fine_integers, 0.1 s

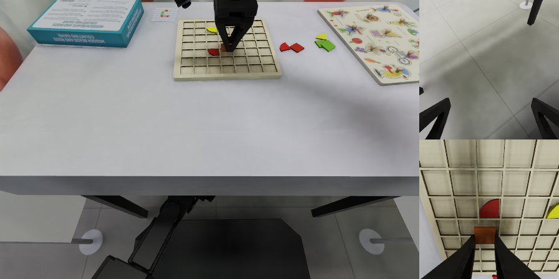R 587 -18 34, 0 0 -100, 100 2 0, 23. L 445 44 -377, 68 -37 -63, -56 -82 -12, 99. Base. Camera 217 26 274, 49 0 -87, -1 -100 -1
58723,-1782,3425,-21946,-22390,-3,2291,44465,4370,-37675,25665,-8720,12671,9890,0,0,0

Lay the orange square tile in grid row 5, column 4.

59081,-1842,3453,-21986,-22426,-95,1794,44461,4385,-37682,25669,-8716,12664,9889,0,0,-1
